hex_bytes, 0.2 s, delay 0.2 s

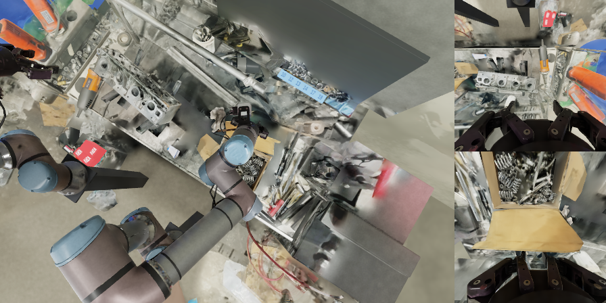R 92 969 232, 22 85 48, -91 0 42, 41. L -554 749 366, 28 86 42, -84 1 55, 88. Camera 1170, 0 99 12, 100 0 0

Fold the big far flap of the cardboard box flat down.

8737F97AE800800800FE7800800800800800800000
